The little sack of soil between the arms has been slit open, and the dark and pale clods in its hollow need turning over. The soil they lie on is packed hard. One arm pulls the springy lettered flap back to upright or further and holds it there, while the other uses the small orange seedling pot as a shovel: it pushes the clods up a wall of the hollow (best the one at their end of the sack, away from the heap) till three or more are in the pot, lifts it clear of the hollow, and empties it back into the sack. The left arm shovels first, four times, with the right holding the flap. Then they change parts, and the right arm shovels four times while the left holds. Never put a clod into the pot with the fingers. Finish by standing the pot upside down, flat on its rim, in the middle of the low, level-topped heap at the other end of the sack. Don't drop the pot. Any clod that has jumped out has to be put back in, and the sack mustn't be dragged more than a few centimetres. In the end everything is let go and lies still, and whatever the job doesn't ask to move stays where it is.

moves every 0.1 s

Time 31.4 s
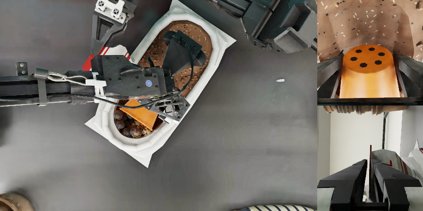C589 R467686280454499411496600501002 L495709258494599492582500442057

R501506497 L490508490488500510490
R501506497 L491507492488500510490
R501505497 L492507494488500511490
R501505497 L494507495488500511490
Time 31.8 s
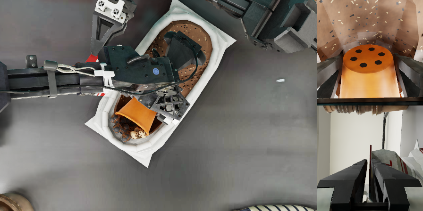C589 R467686280454499411496600501002 L492709255484596478582501442057

R501505497 L496504497488500510490
R501506497 L496503498487500510490
R501505497 L498497500488500510490
R501506497 L499493503488500510490
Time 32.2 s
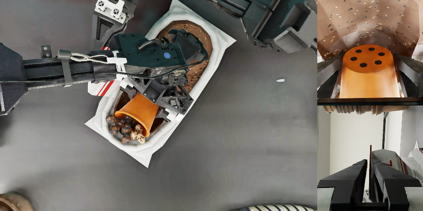C589 R467686280454499411496600501002 L492707254474590465582501442057

R501506497 L501482505491500508490
R501506497 L503473507494500505490
R501505497 L502462506498500502490
R501505497 L501455505
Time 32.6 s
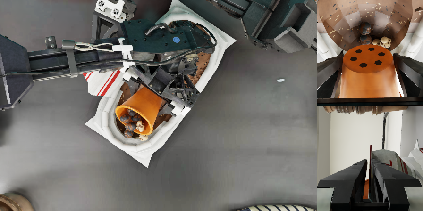C589 R467686280454499411496600501002 L493696256469586460581502442057

R501506497 L500467504
R501506497 L501480503
R501505497 L500493503
R501506497 L500496503
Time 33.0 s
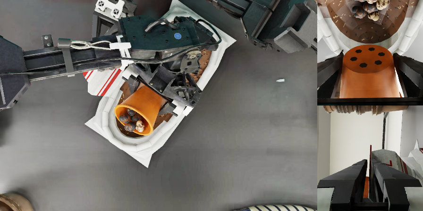C589 R467686280454499411496600501002 L493691256469586460581502441057

R501506497 L500496503
R501505497 L500497503
R501505497 L500497502
R501505497 L500498501
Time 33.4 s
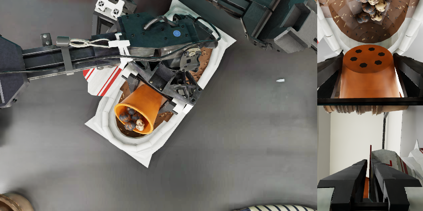C589 R467686280454499411496600501002 L493690257470586460582502442057

R501506497
R501505497
R501505497
R501505497
R501506497
R501506497 L503507503507500495490
R501506497 L505513507513499490490
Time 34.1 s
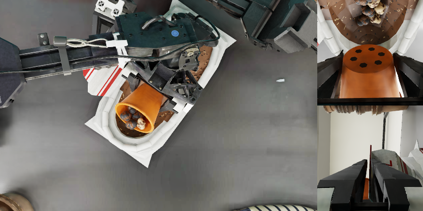C589 R467686280454499411496600501002 L494690258474589463582501443057

R501505497 L505514507517500488490
R501505497 L505512503518501488490
R501505497 L504509501518502488490
R501505497 L503507501518502488490
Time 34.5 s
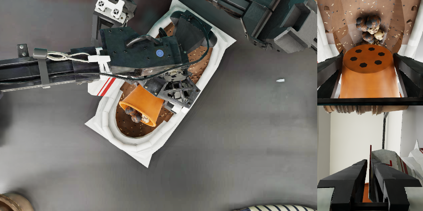C589 R467686280454499411496600501002 L496693261489598483583500444057

R501505497 L502504501519502488490
R501506497 L503502502519502488490
R501506497 L502501501519502488490
R501505497 L502500501519502488490
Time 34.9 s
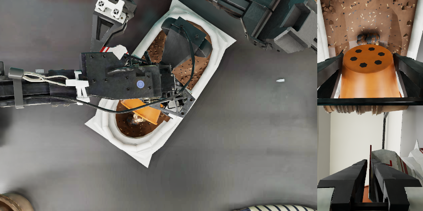C589 R467686280454499411496600501002 L498692263504600506583500445057

R501505497 L503499503519503488490
R501506497 L504499505519503489490
R501506497 L509499512519503489490
R501505497 L515498519519503489490
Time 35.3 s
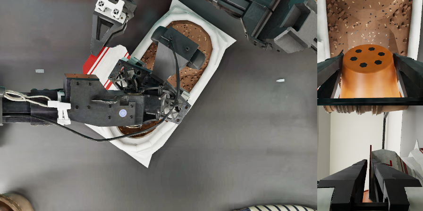C589 R467686280454499411496600501002 L500690267519594527583500445057

R501505497 L519502526516503491490
R501505497 L521505529514502494490
R501506497 L519514525510502497490
R501505497 L516524523506501499490
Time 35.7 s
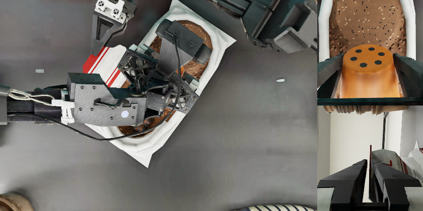C589 R467686280454499411496600501002 L506689275528588540582500443057

R501505497 L510528515503501501490
R501506497 L505528506501502502490
R501506497 L500528499499502504490
R501505497 L497528495498502506490
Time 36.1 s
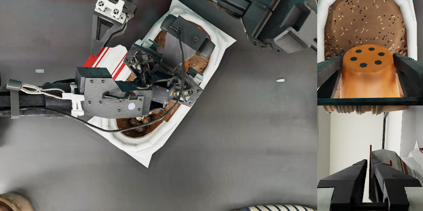C589 R467686280454499411496600501002 L508694277529588539582498443057

R501505497 L492529492496501508490
R501506497 L490528490494501509490
R501506497 L489527489493501509490
R501506497 L488527489493501510490
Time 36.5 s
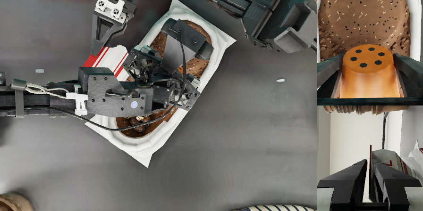C589 R467686280454499411496600501002 L506698273523592532582498444057

R501505497 L487527488492502511490
R501505497 L487527487490502511490
R501505497 L488526487489501511490
R501506497 L488524486489501511490
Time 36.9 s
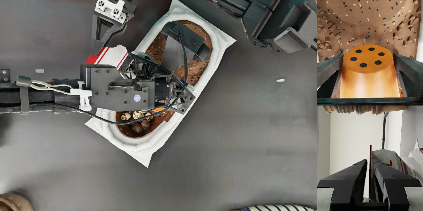C589 R467686280454499411496600501002 L502703268514597519582499443057

R501505497 L488523485489501511490
R501505497 L489522485489501511490
R501506497 L489521485489501511490
R501506497 L489521485488501511490
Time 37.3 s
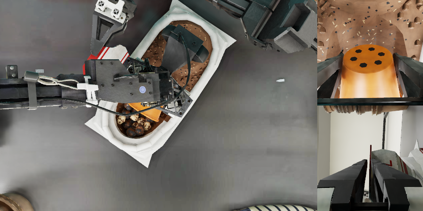C589 R467686280454499411495600501002 L498706263504600505582499443057

R501505497 L488519484488501511490
R501505497 L487518484489501511490
R501505497 L487516484489501511490
R501506497 L486515483488501512490
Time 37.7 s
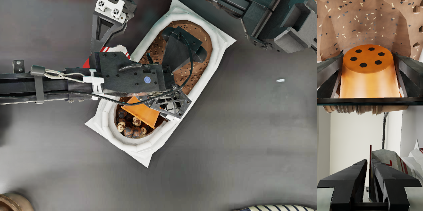C589 R467686280454499411496600501002 L495707259496600492583499444057

R501505497 L486515485488502513490
R501506497 L489513486488502512490
R501505497 L493511490488501511490
R501506497 L494510492488501511490
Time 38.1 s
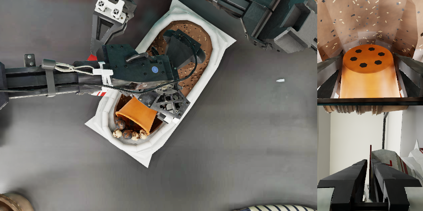C589 R467686280454499411495600501002 L493708256485596478583500444057

R501506497 L495508494487501511490
R501505497 L495506494487502511490
R501505497 L497500495487502511490
R501506497 L499496498488501511490
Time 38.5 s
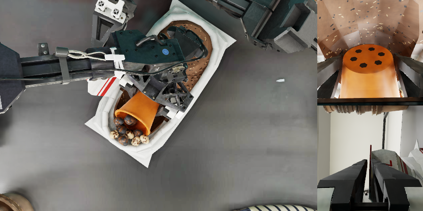C589 R467686280454499411495600501002 L492706255476590464583500444057

R501505497 L501485501491501509490
R501505497 L502476502494501506490
R501505497 L502466501498501503490
R501505497 L501459502
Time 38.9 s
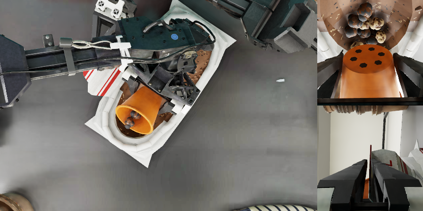C589 R467686280454499411495600501002 L493695256471586459582501443057

R501505497 L501471501
R501505497 L500484500
R501506497 L500496500
R501506497
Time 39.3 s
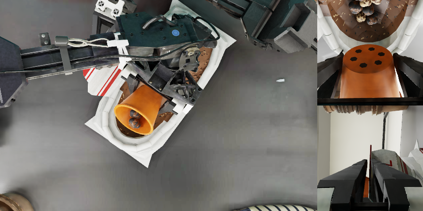C589 R467686280454499411495600501002 L493690256470586459582501443057

R501505497
R501505497
R501505497
R501505497
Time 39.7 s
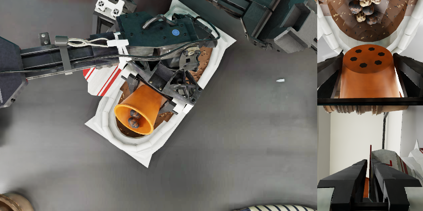C589 R467686280454499411495600501002 L493689257470586459582501443057

R501505497
R501505497
R501505497
R501506497
R501505497
R501505497
R501505497
R501505497
R501505497 L503507504507501495490
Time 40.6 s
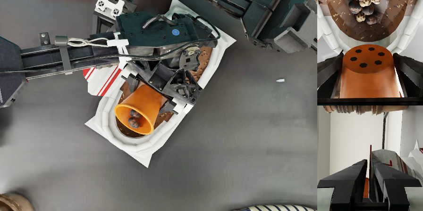C589 R467686280454499411495600501002 L494690257471587460582501443057

R501505497 L505514508513501491490
R501505497 L505514507517501488490
R501506497 L504512505518502488490
R501505497 L503508501518502488490
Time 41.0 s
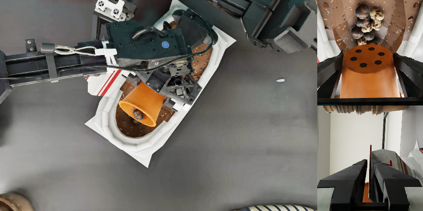C589 R467686280454499411495600501002 L496693261484596477583501444057

R501505497 L502505501518502488490
R501505497 L501502501518502488490
R501506497 L502501502519502488490
R501506497 L501499502519502488490
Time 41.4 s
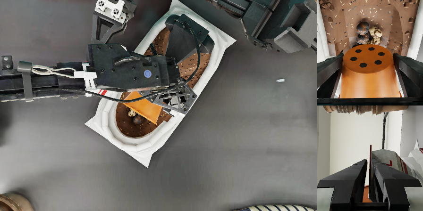C589 R467686280454499411495600501002 L497693263499600499583501444057

R501505497 L501498501519503488490
R501505497 L502497503519503488490
R501506497 L504497503519503488490
R501505497 L508498511519503488490
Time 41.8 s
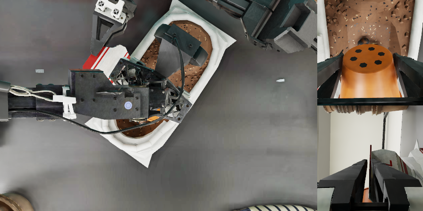C589 R467686280454499411495600501002 L499691265514597521583500444057

R501505497 L513497517519503488490
R501505497 L517499525517503491490
R501505497 L520502529514503493490
R501505497 L518511526510503496490
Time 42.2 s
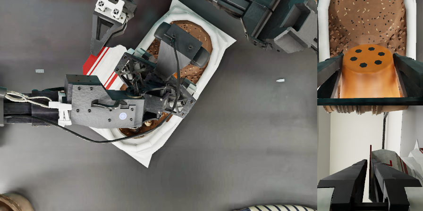C589 R467686280454499411495600501002 L505689273526589537582500443057

R501505497 L516521524507502498490
R501506497 L511525516504501500490
R501505497 L507526509
R501505497 L501527499499502504490
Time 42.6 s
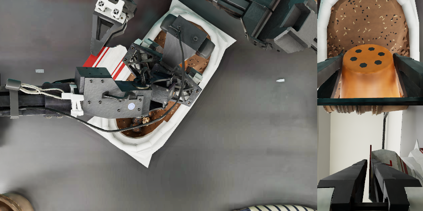C589 R467686280454499411495600501002 L508693277528587540582500443057

R501505497 L496527494496502506490
R501505497 L491527490493501508490
R501505497 L488527487491501510490
R501506497 L487526486490501511490
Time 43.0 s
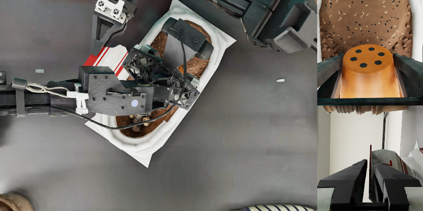C589 R467686280454499411495600501002 L505699273522593531582499443057

R501505497 L488524487491501510490
R501505497 L493519492494501507490
R501506497 L494518494493501508490
R501505497 L495518494492502509490
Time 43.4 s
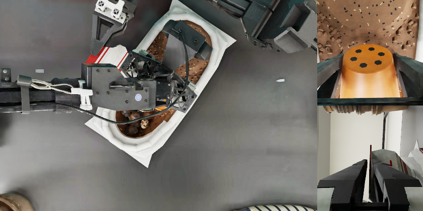C589 R467686280454499411495600501002 L503702270515597521582500443057

R501505497 L495517496494501508490
R501505497 L496516496494501507490
R501505497 L496517496493501507490
R501505497 L496516496493501507490
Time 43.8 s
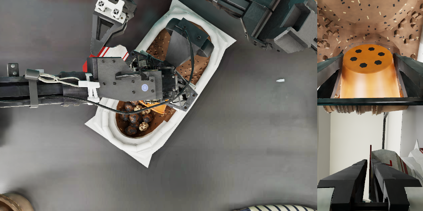C589 R467686280454499411495600501002 L502704268509599512582500443057

R501505497 L496516497493501508490
R501505497 L496517496491501509490
R501505497 L496516497493501507490
R501505497 L497514499496501505514
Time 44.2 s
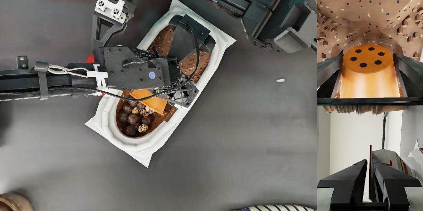C589 R467686280454499411495600501002 L501706268503600503582500443057

R501505497 L498511499499502503507
R501505497 L499511499500502502506
R501505497 L499510500
R501505497 L499511500
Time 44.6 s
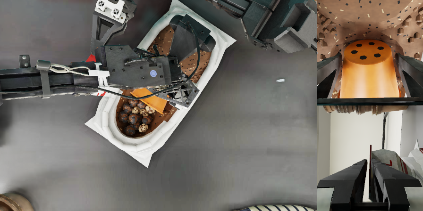C589 R467686280454499411495600501002 L501707267502600502582500443063

R501506497 L499508500
R501505497 L499505500
R501505497 L499503500
R501505497 L499502499
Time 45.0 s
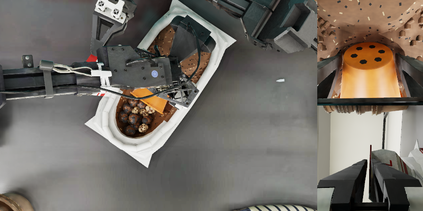C589 R467686280454499411495600501002 L501708268501600503582501442063

R501505497
R501505497 L499501499
R501506497
R501505497
R501505497
R501505497
R501505497
R501506497
R501505497
R501506497
R501505497
R501505497 L502499504
R501505497 L505496508
R501505497 L508489509
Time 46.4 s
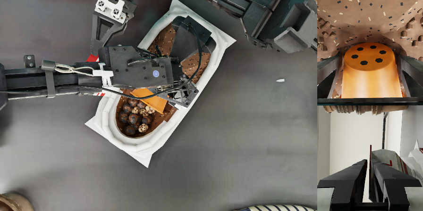C589 R467686280454499411495600501002 L501708268499600502581502441063

R501505497 L509482511
R501505497 L507471510
R501505497 L506463507
R501505497 L503455500501498494500
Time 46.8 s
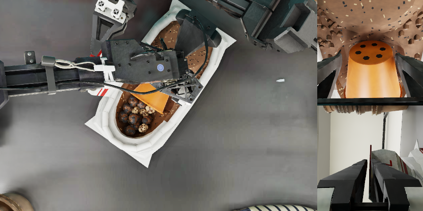C589 R467686280454499411495600501002 L501702270497600502581503442063

R501505497 L501448495502498489500
R501506497 L500446491502498486500
R501505497 L494454482503499487500
R501505497 L490460475503499487500
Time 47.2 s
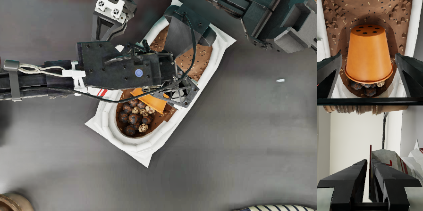C589 R467686280454499411495600501002 L500688266509599506583495444063

R501505497 L488463472502499487500
R503503496503499502500 L487465471502499486500
R504501494505499505500 L485466472503499486500
R506499493507499506500 L486467472503499485500
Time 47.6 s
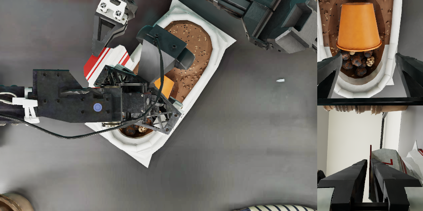C589 R468687279454499411491600504002 L495678256523597509582485445063

R509495491509499509500 L491477482502500490471
R511492489511499513500 L497487492501500494471
R514491488513500515500 L500493499500500497483
R515491487514500516500 L501495500
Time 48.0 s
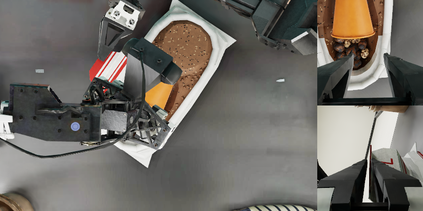C589 R472684277453502411474595516002 L493675253528595510581482444035

R516492486514500516500 L501495501
R517494486514500516500 L502494500
R517495485514499516500 L501496501
R517497485514500516500 L501497501
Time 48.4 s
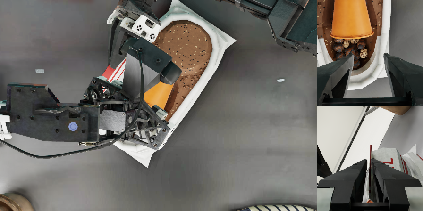C589 R477682273453505412454583530002 L494674253530595510581481444035

R517500485513500515500 L501498501
R517500485513500515500
R516502486512500514500
R514503486512500514500
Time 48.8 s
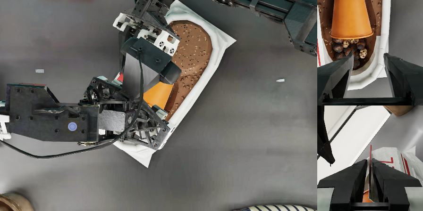C589 R483682269451508413438567541002 L494674253530595510581481444035

R509502491508500508529
R504501495504501503529
R501500496501501500519
R500495498
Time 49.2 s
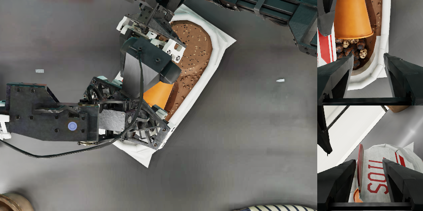C589 R485685267451511414436563545029 L494674253530595510581481444035

R500493499
R500493499
R500493499
R502493503
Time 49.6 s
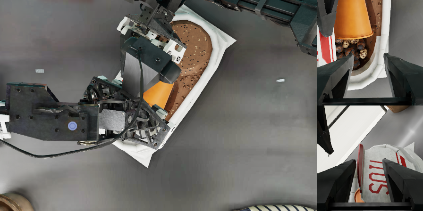C589 R485684267450511414436563545029 L494674253530595510581481444035

R504492506
R508487515
R513483523
R514481529
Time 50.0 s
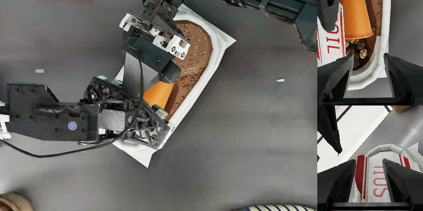C589 R487681269451511413435563544029 L494674253530595510581481444035

R514479530
R520483520500500495500 L496507503
R526486511500499489500 L492514505
R532490506499499484500 L488522508
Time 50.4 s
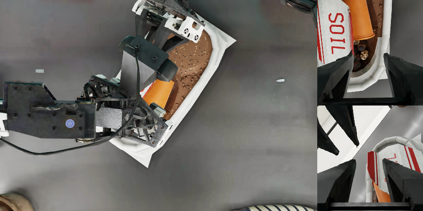C589 R494676275453515413441568543029 L493675254531594510581479445035

R535494505499499483500 L486525508
R524497505499500489500 L489519506
R522498505499500490500 L493511502
R522498504499500489500 L496507500
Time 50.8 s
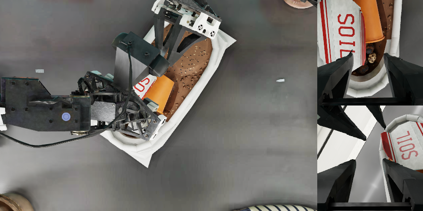C589 R503675275457521412452577542029 L490680256531594510581479445035

R522497504499500488500 L497505500
R515498505499501492500 L496505500
R513499505499500494500 L496505500
R513499505499500494500 L497504500
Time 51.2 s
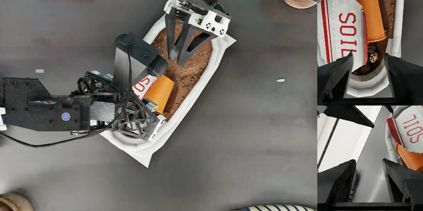C589 R508674275460525412459581542029 L490680256531595510581480444035

R513498505499500494500 L499503500
R512498505499501495500
R511499505499501495500
R511499504499501495500
